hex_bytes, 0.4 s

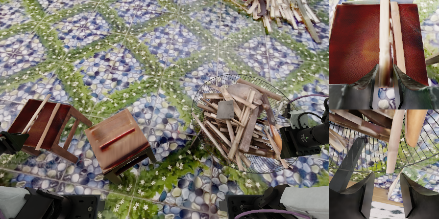R 460 608 149, -7 99 10, 99 5 14, 43. L -574 671 237, 16 39 91, 99 -1 -17, 21. Camera 986, 1 88 47, 100 -2 0

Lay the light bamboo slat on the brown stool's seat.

8037F17FC7FC7F77F07F06817A786B8207F57ECFFF
